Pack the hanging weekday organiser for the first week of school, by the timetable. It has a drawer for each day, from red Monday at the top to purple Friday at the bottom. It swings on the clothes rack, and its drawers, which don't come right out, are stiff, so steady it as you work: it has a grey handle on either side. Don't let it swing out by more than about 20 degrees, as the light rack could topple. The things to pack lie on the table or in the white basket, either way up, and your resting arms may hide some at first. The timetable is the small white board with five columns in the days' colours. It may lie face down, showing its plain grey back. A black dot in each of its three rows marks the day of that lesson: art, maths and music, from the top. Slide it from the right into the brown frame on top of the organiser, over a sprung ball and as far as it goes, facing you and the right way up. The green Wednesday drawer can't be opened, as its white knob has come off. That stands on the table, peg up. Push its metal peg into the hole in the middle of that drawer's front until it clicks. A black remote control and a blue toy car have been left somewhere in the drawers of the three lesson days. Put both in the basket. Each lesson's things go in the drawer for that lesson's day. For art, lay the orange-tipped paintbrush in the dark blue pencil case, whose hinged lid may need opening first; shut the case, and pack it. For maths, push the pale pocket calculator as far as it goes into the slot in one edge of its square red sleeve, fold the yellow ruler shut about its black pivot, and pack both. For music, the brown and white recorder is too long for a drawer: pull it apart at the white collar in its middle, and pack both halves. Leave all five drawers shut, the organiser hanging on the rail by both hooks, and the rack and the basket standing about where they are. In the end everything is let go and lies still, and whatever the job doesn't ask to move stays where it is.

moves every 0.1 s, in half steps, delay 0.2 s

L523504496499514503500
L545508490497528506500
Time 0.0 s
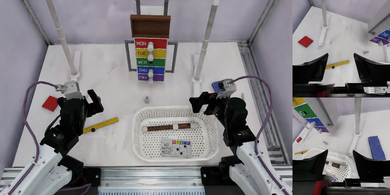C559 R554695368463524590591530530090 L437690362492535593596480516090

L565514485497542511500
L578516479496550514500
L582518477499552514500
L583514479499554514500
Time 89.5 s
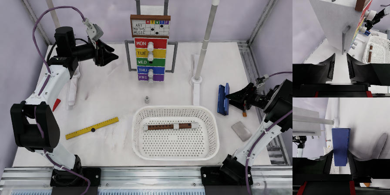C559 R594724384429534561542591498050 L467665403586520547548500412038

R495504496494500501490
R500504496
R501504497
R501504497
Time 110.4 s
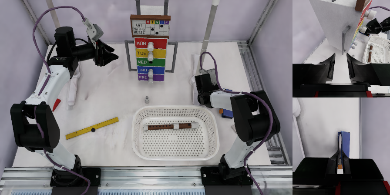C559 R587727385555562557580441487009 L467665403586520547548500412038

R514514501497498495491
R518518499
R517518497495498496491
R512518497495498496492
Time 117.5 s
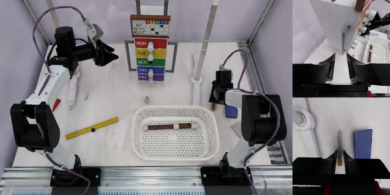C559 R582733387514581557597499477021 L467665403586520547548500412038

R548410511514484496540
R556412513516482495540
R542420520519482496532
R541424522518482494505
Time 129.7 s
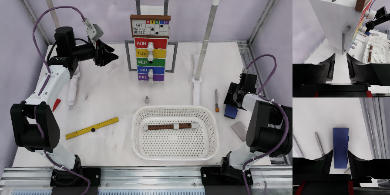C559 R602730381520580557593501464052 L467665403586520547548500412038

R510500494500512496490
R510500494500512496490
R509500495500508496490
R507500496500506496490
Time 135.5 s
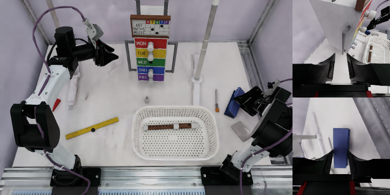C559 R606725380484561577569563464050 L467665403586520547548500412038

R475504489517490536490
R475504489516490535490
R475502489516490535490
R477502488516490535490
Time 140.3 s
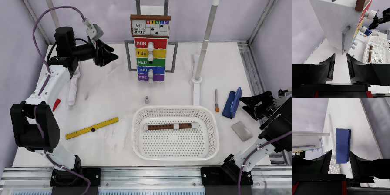C559 R609719376465542584549584477059 L467665403586520547548500412038

R524432502489504462500
R519430500488504463500
R499438505487502461500
R478448510484500461500
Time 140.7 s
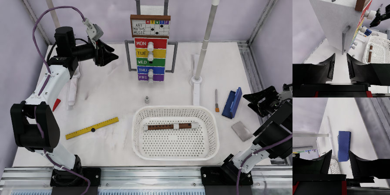C559 R612714376471549582557578474059 L467665403586520547548500412038

R461458521485496458500
R455460526486494457500
R458468532490494455500
R461472532491496454500
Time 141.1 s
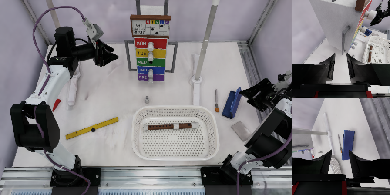C559 R605707378476560577571564472059 L467665403586520547548500412038

R462484534493496453500
R463488536495496452500
R465502539497496451500
R466512541498496450500
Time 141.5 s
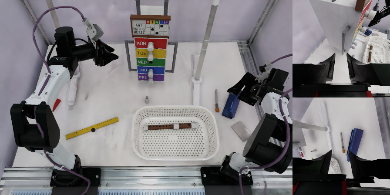C559 R595707381479568570582551475059 L467665403586520547548500412038

R483508538502498457500
R494518536504500460474
R500528532504500463474
R503538528505498462481
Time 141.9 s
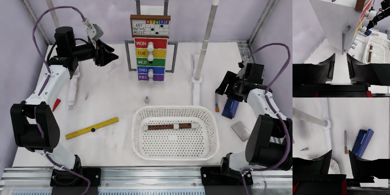C559 R583711384486575564593532483055 L467665403586520547548500412038

R500546523503494461500
R507550519504496463500
R515542521506498466500
R519530521509500472500
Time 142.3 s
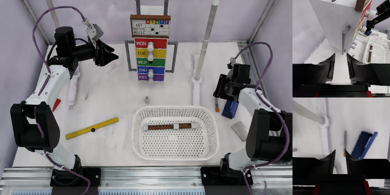C559 R581717385493578562597519487033 L467665403586520547548500412038

R522520522510502478500
R520512523512504481500
R518510522511504484500
R516512519510504485500
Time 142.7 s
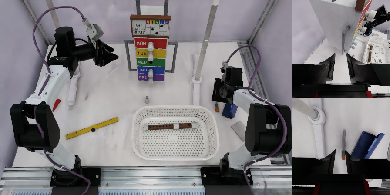C559 R581725386499580560599508491033 L467665403586520547548500412038

R515512517509504488500
R515512517509504488500
R514510515507504489500
R512502516508504490500
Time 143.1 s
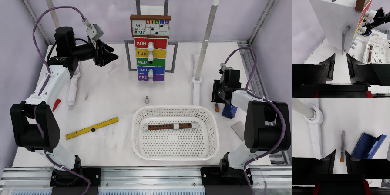C559 R582729386501580560600504492033 L467665403586520547548500412038

R511496514508504490500
R511492514509504492500
R510492513509506492500
R512494512508506493500
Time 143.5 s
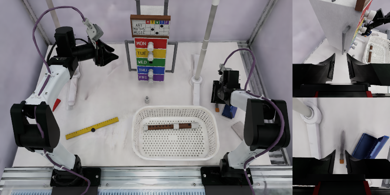C559 R582730387502580560600503493033 L467665403586520547548500412038

R511494510508506493500
R508494509506506494500
R507494508505504497500
R503496505
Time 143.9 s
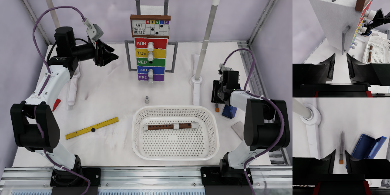C559 R583730387504579562600501492033 L467665403586520547548500412038

hold
hold
hold
hold
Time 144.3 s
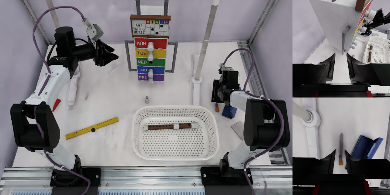C559 R583729388506577563600499492033 L467665403586520547548500412038

R502506499494500501500
R504514500489498502500
R504518502485498502500
R502514503486496504500
R502506511488496503500
R503502512489494504500
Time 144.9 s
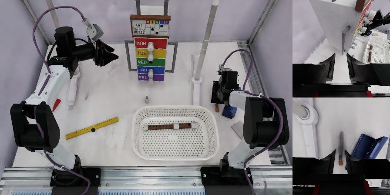C559 R583732387506580560600499492033 L467665403586520547548500412038

R501506513486492504500
R499506510486492504500
R497506502488492503500
R495506496490492503500
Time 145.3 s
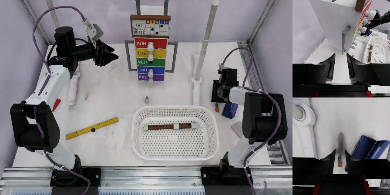C559 R584733389506582557600499491033 L467665403586520547548500412038

R496506493492494502500
R496506493492494502500
R496506493492494502500
R497506495492494502500
R499506494492496502500
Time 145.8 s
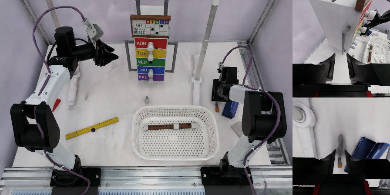C559 R584733390505583556600499492033 L467665403586520547548500412038

R498504492495498503500
R498504492
R498504492
R499504494
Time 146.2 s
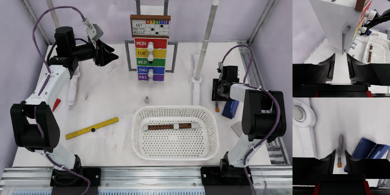C559 R584733390504584554600499494033 L467665403586520547548500412038

R499504494
R499504494
R499504494498500501467
R499504494498500501467
R497504495498500501478
R495504496498500501492
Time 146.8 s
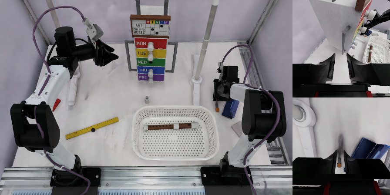C559 R584733390504584554600499495015 L467665403586520547548500412038

R495504496498500501492
R495504496498500501492
R497504495
R495504496
R497504495
R495504496
R497504495
R497504495
R497504495
R500504496
R500504496
R500504496
R498504497
R498504497
R500504496
R502474499500502500492
R501444502502504499492
R508440502499514491492
R516438507499524482491
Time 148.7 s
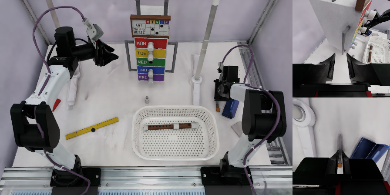C559 R584733389503585553600499495009 L467665403586520547548500412038

R520440523505530474491
R529442534510536466491
R538444540514540464491
R543446545514542461491
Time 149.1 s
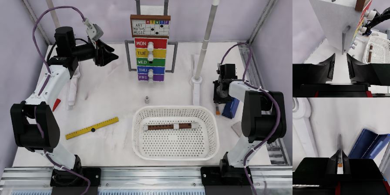C559 R583732384510590543599495489009 L467665403586520547548500412038

R544452546516544460491
R542454543513542460491
R540456537512538458491
R539454535512534458491
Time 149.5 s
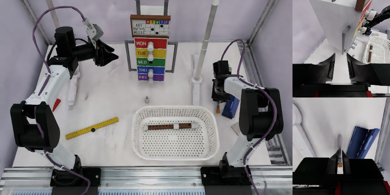C559 R586730384528589537595480476009 L467665403586520547548500412038

R539456530511524456491
R540458528509516455491
R534458531511510463491
R534458534511508463491
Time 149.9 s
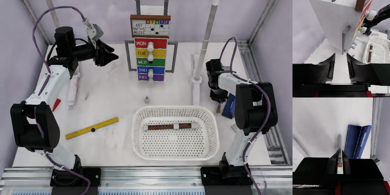C559 R588730384544585529588465468009 L467665403586520547548500412038

R532458535511506463491
R528458539514506469491
R523458540518504475491
R519456540521504481491
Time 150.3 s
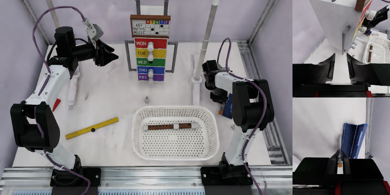C559 R591730382554581524583453469009 L467665403586520547548500412038

R516454544522504482492
R514456543521504485492
R514456543521504485492
R512460540521504488492
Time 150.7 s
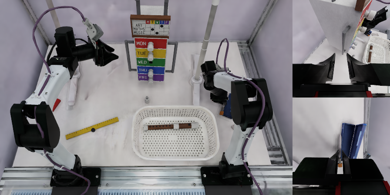C559 R592730382557579523581450470009 L467665403586520547548500412038

R511470531517504490492
R507480519512502493492
R504486511510502497492
R500490507506502499492
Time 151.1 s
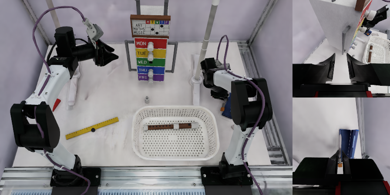C559 R593727386561574527578448466009 L467665403586520547548500412038

R499494505
R499494503
R498496501
hold
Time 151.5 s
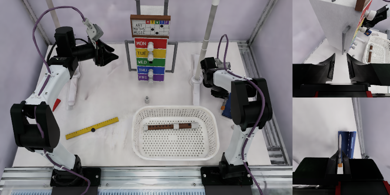C559 R594726387563572528577447464009 L467665403586520547548500412038

hold
R509502495
R520506491498502501492
R527510486
R531520482
R532528476493500500492
R529534471491498501492
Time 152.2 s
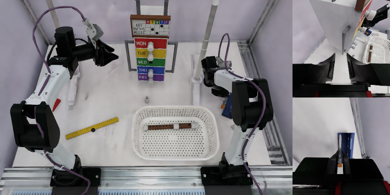C559 R595725388563572530577449461009 L467665403586520547548500412038

R520530474491496501492
R516530476491496501492
R514528480492496502492
R511528480492496502492
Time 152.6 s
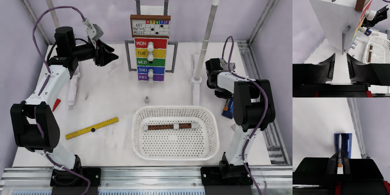C559 R598727387564571529576448460009 L467665403586520547548500412038

R512532477492496502492
R510536478490496503492
R510534478490496503492
R507530480490496503492
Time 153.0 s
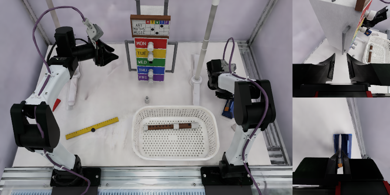C559 R600728387564571530575449459009 L467665403586520547548500412038

R504530479490494503492
R503528477489494504492
R503528477489494504492
R503526477489496504492
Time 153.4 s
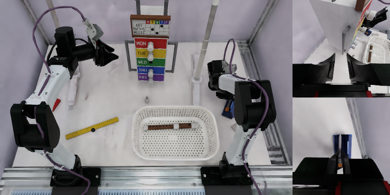C559 R600729387564570530575449458009 L467665403586520547548500412038

R500524481489496504492
R497516488493496504492
R497510495
R500508496
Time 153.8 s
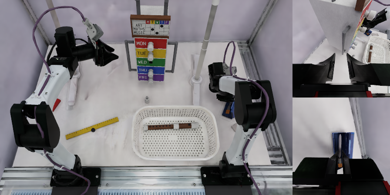C559 R601731385563572529576448461009 L467665403586520547548500412038

hold
hold
hold
hold
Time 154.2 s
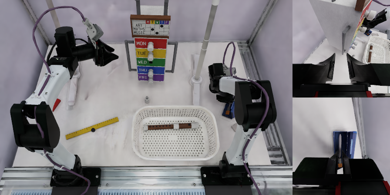C559 R601732384562573529577449463009 L467665403586520547548500412038

hold
R500500500500502500514
R500500500500502500508
R500500500500502500506
R494504501
R496504500
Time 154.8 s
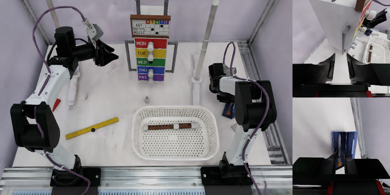C559 R601731384563572528577447463018 L467665403586520547548500412038

R497504502
R497504502
R488490507
R480478514504500502500
R475464517
R474452520
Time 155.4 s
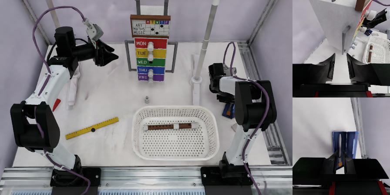C559 R601731384563573528577448462016 L467665403586520547548500412038

R471444517
R473440514501498495500
R475438505499498491500
R479438501499498487500
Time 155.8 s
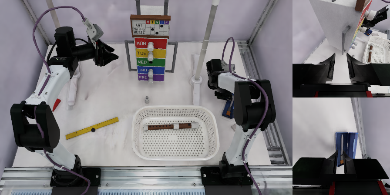C559 R597727387561574529578450462016 L467665403586520547548500412038

R485440495500496481500
R493442492503494473500
R499440491506492466500
R502436492510492462500
